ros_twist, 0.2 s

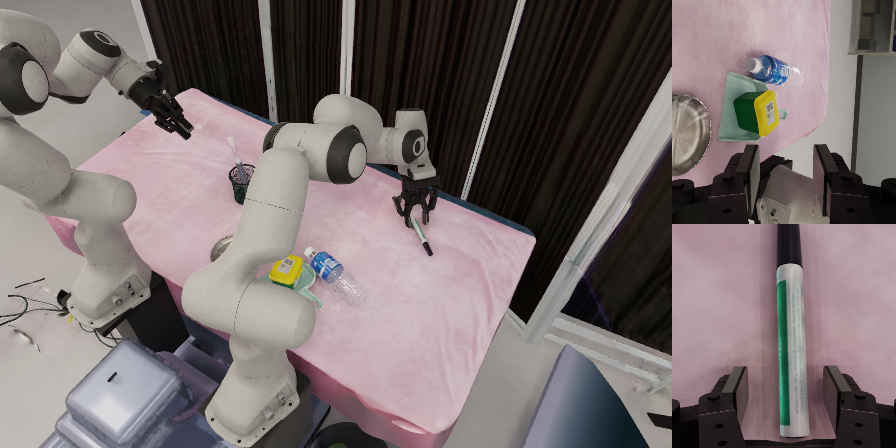R 635 -296 23, -27 -34 -90, -77 64 -1, 42. L 314 249 322, 4 -86 -51, 3 -50 86, 30. Camera -312 -667 1160, 53 37 -76, 58 -82 0

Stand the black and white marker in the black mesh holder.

right_twist: {linear: {x: -0.003, y: 0.004, z: 0.005}, angular: {x: 0.02, y: 0.00, z: 0.02}}
right_gripper: {position: 0.042}
left_twist: {linear: {x: 0.000, y: 0.000, z: 0.000}, angular: {x: 0.00, y: 0.00, z: 0.00}}
left_gripper: {position: 0.030}
